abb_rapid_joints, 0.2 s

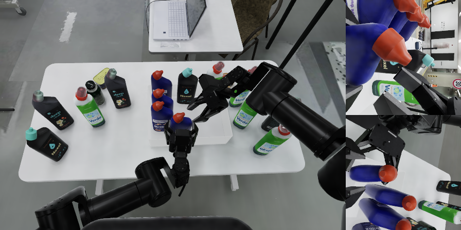R joints -64 -37 77 -67 -26 0 73, 504 -106 191, -20 65 -73, 96 30 0, 47. L joints -27 12 -73 -81 42 -2 60, 502 -65 119, 96 -9 -28, -9 -100 -1, 85. Camera 146 -7 851, 47 -3 -88, -2 -100 2
T_ROB_R: MoveAbsJ [-63.6,-37.1,77.3,-66.9,-25.7,-0.2,73.2], vmax, fine, tool0;
T_ROB_R: g_MoveTo 46.6;
T_ROB_L: MoveAbsJ [-26.6,11.8,-73.2,-81.1,42.2,-2.4,60.5], vmax, fine, tool0;
T_ROB_L: g_MoveTo 84.6;

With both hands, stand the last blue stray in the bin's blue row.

T_ROB_R: MoveAbsJ [-63.9,-37.3,77.1,-66.8,-25.8,-0.3,73.5], vmax, fine, tool0;
T_ROB_R: g_MoveTo 46.9;
T_ROB_L: MoveAbsJ [-27.5,20.0,-75.0,-87.9,43.8,-2.1,56.3], vmax, fine, tool0;
T_ROB_L: g_MoveTo 43.3;
